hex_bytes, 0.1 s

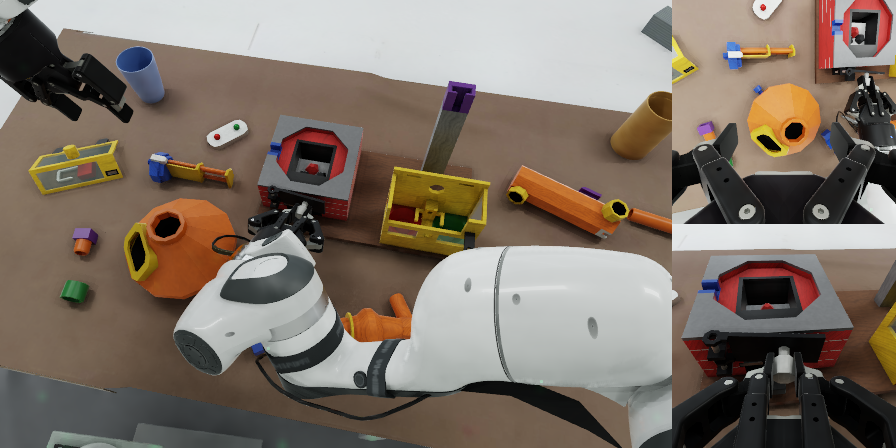R -56 676 372, 28 50 82, 95 -4 -30, 21. L -317 464 404, 25 97 7, 94 -23 -24, 88. Camera 763, 1 89 46, 100 -1 0

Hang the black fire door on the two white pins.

800800800800800800FEE800800800800800800000
